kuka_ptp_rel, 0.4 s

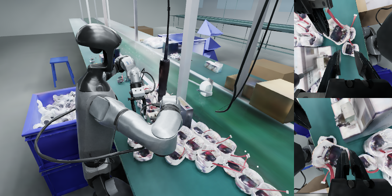R joints -67 -76 49 -31 84 61 18, 218 -78 115, 7 54 -84, 91 -37 -16, 6. L joints -95 61 -54 -45 -90 70 -16, 158 1 156, -5 -53 -84, -98 19 -6, 32. Camera -50 -572 583, 34 80 -50, 92 -39 0

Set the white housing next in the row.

R: PTP_REL {A1 3.86, A2 -4.30, A3 0.59, A4 -0.91, A5 -9.45, A6 -6.31, A7 10.47}
R: GRIP(0.0)
L: PTP_REL {A1 2.15, A2 6.27, A3 1.50, A4 -1.48, A5 5.08, A6 -0.97, A7 -8.02}
L: GRIP(32.4)
